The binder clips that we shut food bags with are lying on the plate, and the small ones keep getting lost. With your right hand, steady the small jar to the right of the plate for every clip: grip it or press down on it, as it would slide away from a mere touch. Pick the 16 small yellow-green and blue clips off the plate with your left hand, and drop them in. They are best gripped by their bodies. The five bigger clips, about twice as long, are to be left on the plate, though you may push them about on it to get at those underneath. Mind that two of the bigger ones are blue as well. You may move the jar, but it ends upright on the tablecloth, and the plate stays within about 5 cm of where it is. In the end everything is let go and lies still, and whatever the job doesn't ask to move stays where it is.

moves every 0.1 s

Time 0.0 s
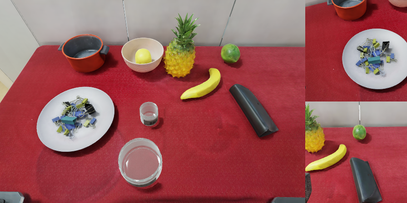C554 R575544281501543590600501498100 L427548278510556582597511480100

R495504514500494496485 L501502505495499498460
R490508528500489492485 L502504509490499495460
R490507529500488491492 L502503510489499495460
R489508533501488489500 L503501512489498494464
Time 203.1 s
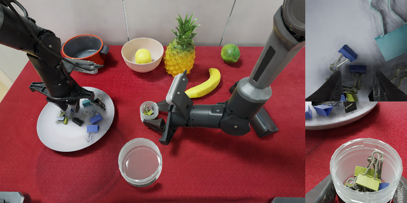C554 R496609317416544531535501594051 L439609321491600500599509486029

L498511497
L499508498
L499505498
L499504498
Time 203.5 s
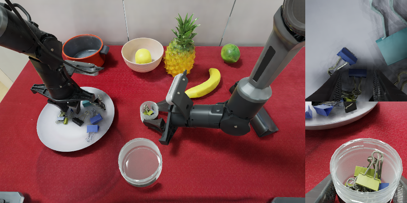C554 R496609317416544531535501594051 L439611321491600500599509486029

L499503498
L499503498
L499502498
L499502498
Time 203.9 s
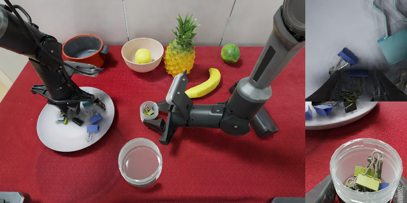C554 R496609317416544531535501594051 L439612321491600500598509485029

hold
hold
hold
L500501499500500500495
L500501499500500500495
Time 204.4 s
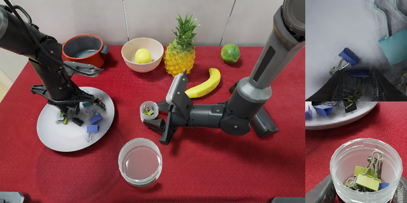C554 R496609317416544531535501594051 L438612321490600501598510485026

L501500499500500500490
L501500499500500500490
L499500499499499500490
L499500499499499500492
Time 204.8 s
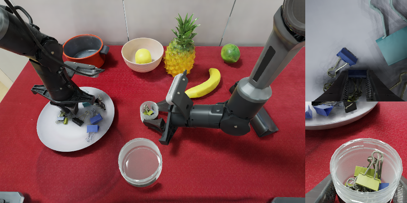C554 R496609317416544531535501594051 L439612321490600501598510484016

L499500499499500500493
L500500499500500500495
L500500500500500500495
L502486499500500500505
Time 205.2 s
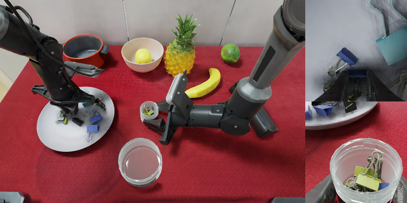C554 R496609317416544531535501594051 L439612321490600501598510484016

L502472499
L517459499500502497500
L531452501500504495500
L543460503501507492500
